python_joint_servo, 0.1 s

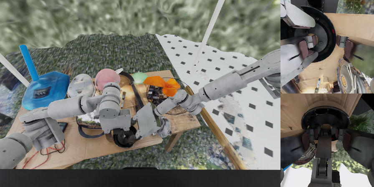R joints -13 82 129 80 1 13 66, 361 96 742, -14 64 -76, -99 -16 4, 78. L joints 30 90 -12 -92 -64 106 83, 353 146 719, -7 7 -99, -15 99 8, 83. Torso joints 300. Base. Head 0 50. Camera 62 -2 1522, 64 0 -76, 0 -100 0
right.servo_j([-0.229, 1.425, 2.257, 1.388, 0.025, 0.233, 1.159])
right.gripper.move(0.078)
left.servo_j([0.518, 1.575, -0.215, -1.601, -1.119, 1.857, 1.448])
left.gripper.move(0.083)
torso.move(0.300)
base.move(0.000, 0.000, 0.000)
head.move(0.001, 0.872)

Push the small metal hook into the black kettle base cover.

right.servo_j([-0.225, 1.425, 2.253, 1.395, 0.024, 0.222, 1.161])
right.gripper.move(0.077)
left.servo_j([0.518, 1.572, -0.218, -1.609, -1.120, 1.859, 1.445])
left.gripper.move(0.082)
head.move(0.002, 0.874)
